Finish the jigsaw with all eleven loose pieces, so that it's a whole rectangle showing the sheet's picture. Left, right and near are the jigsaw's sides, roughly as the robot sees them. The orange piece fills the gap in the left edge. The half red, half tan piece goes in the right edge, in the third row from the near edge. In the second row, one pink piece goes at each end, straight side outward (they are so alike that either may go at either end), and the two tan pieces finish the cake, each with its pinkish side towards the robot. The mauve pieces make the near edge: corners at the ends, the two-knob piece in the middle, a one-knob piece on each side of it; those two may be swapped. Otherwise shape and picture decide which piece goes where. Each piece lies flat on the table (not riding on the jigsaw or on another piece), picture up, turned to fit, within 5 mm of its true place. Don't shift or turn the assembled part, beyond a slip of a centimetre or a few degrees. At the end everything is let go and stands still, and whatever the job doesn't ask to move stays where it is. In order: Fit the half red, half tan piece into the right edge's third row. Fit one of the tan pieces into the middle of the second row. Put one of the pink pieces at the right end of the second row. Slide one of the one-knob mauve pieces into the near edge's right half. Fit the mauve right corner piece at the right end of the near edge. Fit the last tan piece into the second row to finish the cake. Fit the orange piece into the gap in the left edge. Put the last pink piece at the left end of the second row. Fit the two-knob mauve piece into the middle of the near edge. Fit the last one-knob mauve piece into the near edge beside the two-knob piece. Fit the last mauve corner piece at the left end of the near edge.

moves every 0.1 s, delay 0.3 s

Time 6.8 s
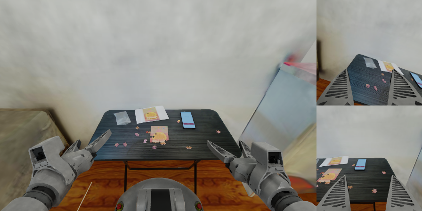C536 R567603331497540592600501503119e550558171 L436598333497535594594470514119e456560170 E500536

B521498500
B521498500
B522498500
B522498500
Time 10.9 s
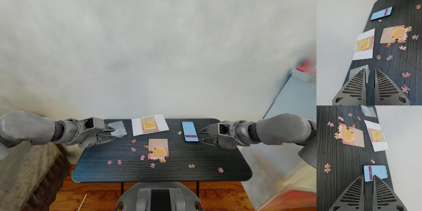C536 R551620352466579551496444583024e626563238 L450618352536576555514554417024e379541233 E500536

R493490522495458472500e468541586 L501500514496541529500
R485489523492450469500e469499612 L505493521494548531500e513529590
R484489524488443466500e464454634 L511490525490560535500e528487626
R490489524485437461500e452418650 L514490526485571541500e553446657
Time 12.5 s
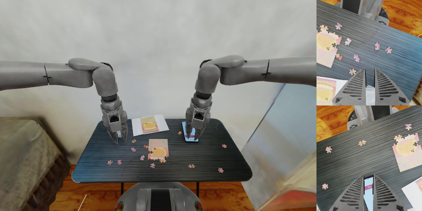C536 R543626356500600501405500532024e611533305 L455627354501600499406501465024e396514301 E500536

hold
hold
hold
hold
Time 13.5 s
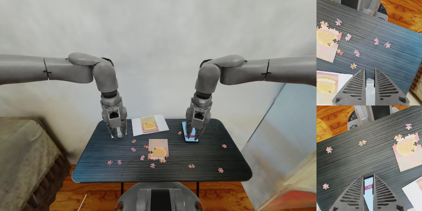C536 R544626356500600501406500534024e613533303 L455626356500600501408500462023e398513302 E500536

R564506502500520500500e527492466 L562525494499449499500e547506536
R561501508502521501500 L565526496500445500500e558514539
R563506506502521500500 L553522496500454501500e553516532
R564510504501521500500 L540519494500463502500e546516525
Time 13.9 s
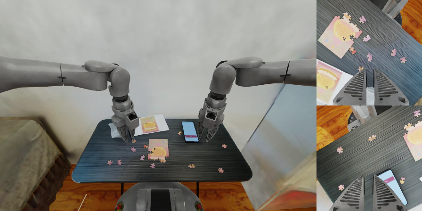C536 R563627355501600500415501553024e620532295 L470632355501600500432501426020e406515309 E500536

R548510504501515500500 L521514495499480502500e529509514
R531510502501510500500 L507510496499495501500
R515507501500504500500 L501506499
R507504501e501490500 L501505498
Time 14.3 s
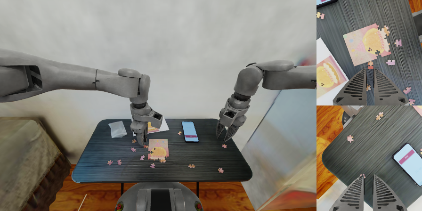C536 R586629357500600500432500573024e626532285 L485639355500600501472501404020e419518317 E500536

R501502500e500487502 L501504499e504494501
R497491510503500500500 L500504499e504492501
R497494507 L502499503
R498499502 L502499502
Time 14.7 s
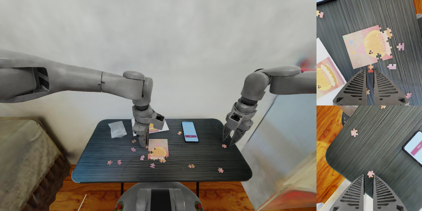C536 R591633356501600499435501576024e627531282 L485641353499600500472500404020e422519318 E500536

hold
hold
hold
hold
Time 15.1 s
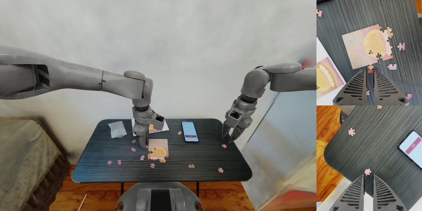C536 R590631358501600500435500576024e627529283 L485641355500600501472501404020e422517318 E500536

hold
L500501499
L500501498
L500502498
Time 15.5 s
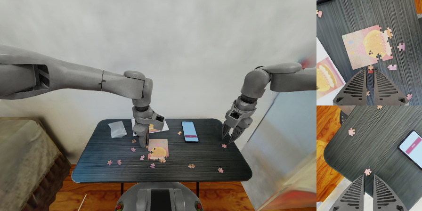C536 R590631358501600501435500576024e627529283 L485641355500600501472501404020e422517318 E500536

L499503498
L499503498
L499502499
L499502499e501495500
L499502499e502495500
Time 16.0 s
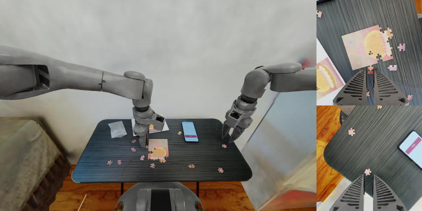C536 R590631358501600501435500576024e627529283 L485642354500600501472501404020e423517318 E500536

L500501501
hold
hold
hold
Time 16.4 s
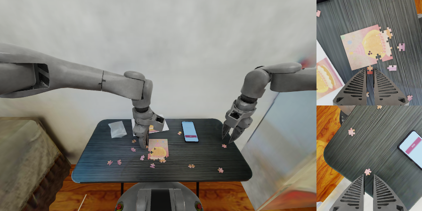C536 R590631358501600501435500576024e627529283 L485642354500600500472500404020e423516319 E500536

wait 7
L500500500
L500501500500499500492
L500501500500499500492
hold
hold
hold
hold
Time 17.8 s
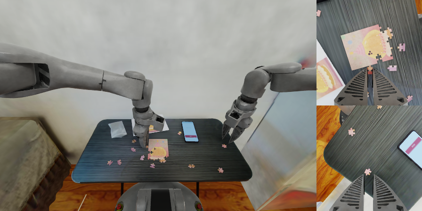C536 R590631358501600501435500576024e627529283 L485642354500600500472500404013e423516319 E500536

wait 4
L499496500
L499492500
L502492498500507500500
L505494497500515500500
L511496495501533500500
L517495493501547499500
L521494489500553499500
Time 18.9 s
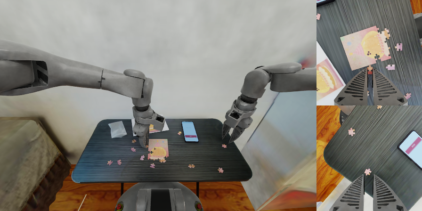C536 R590631358501600501435500576024e627529283 L486640353500600500464500407013e423514318 E500536

L520494490500553500500e517482502
L519496490500553500500e522484504
L520495493501553500500
L518496491501553500500
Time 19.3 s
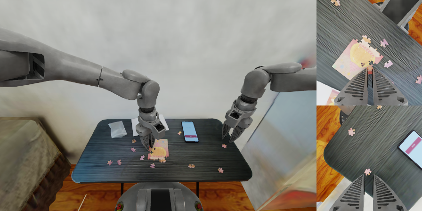C536 R590631358501600501435500576024e627529283 L492640348500600499412500452013e427509319 E500536

L518498488500554500500
L518499487499553501500
L519498487500552501500
L516500487500549501500
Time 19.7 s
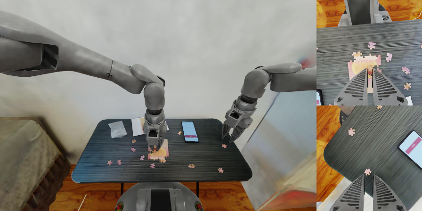C536 R590631358501600501435500576024e627529283 L500639345501600500403501526013e436505320 E500536

L514501486499546501500e518514504
L512502487498540501500e513515503
L510504486498535501500
L510503488499532501500
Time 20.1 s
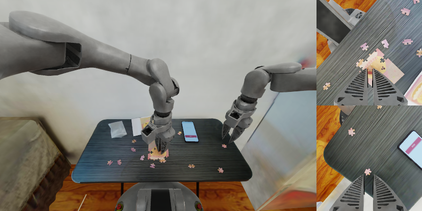C536 R590631358501600501435500576024e627529283 L507637342501600501444500583013e446507322 E500536

L509504486499531501500
L506504487498522501500e512486498
L506501491499515500500e515475495
L508496504502508499500
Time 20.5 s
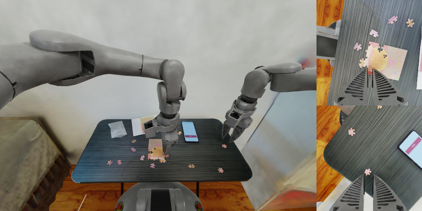C536 R590631358501600501435500576024e627529283 L511638339500600500486500599013e449510322 E500536

L506498504502503499500
L503502502
L502503501e510485496
L502504500e513481494
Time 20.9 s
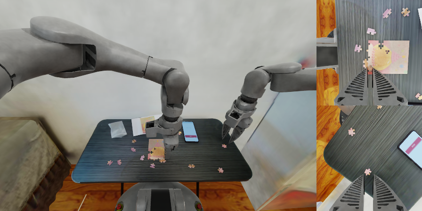C536 R590631358501600501435500576024e627529283 L512639337499600499499501600013e453505322 E500536

L507498507
L504499505
L502502501
L502502501e509490496
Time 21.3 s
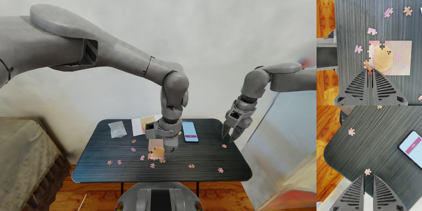C536 R590631358501600501435500576024e627529283 L512640337500600499500501600013e456502321 E500536

L502503501e510488495
L505498504
L503498501
hold
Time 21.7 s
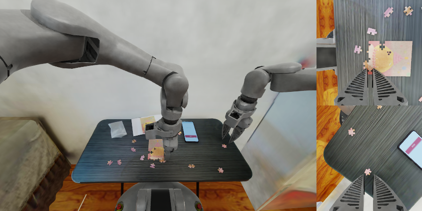C536 R590631358501600501435500576024e627529283 L511641337499600499500501600013e458500320 E500536

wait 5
L502500500
L503500500
L502500501
hold
hold
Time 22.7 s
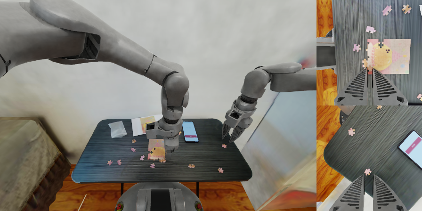C536 R590631358501600501435500576024e627529283 L512641337500600500500500600013e459499319 E500536

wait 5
L500500500500500500520
L500500500500500500520
L500500500500500500511
hold
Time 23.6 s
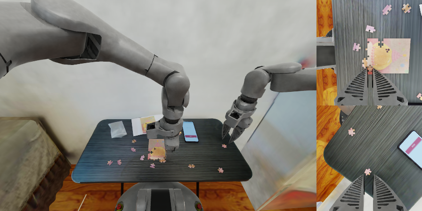C536 R590631358501600501435500576024e627529283 L513641337500600500500500600021e459499319 E500536

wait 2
L500497501
L500493500
L491487506500496500494
L482483509499493500494
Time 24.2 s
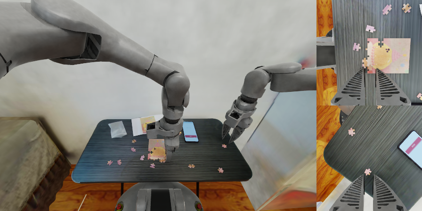C536 R590631358501600501435500576024e627529283 L513641337500600499500501600031e458498319 E500536

L462486522500484500500e476483497
L446490530500477500500e467486497
L441494538501474500500
L441498538501473500500
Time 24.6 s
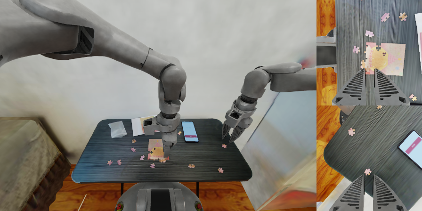C536 R590631358501600501435500576024e627529283 L506636340500600498489502599024e453496319 E500536

L439503536501473500500
L438505535500474500500
L454508526500481500500
L470511515500487500500
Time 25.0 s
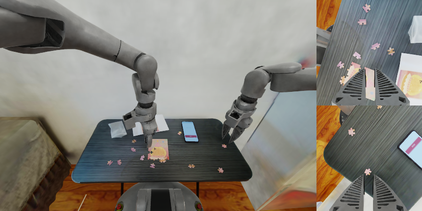C536 R590631358501600501435500576024e627529283 L482635354500600500454501589024e441494318 E500536

L486510504499494500500
L495508501
L499506500
L499506500e505498500
